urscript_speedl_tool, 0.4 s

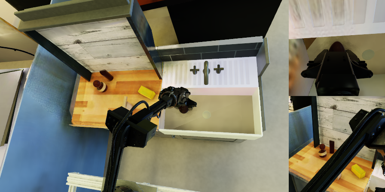R -71 759 202, -1 100 0, 99 1 -17, 40. Camera 792, -29 91 31, 95 30 0

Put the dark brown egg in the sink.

speedl(in_tool([0.001, 0.000, 0.022, 0.00, -0.02, 0.02]), a=5)
rq_move(14)
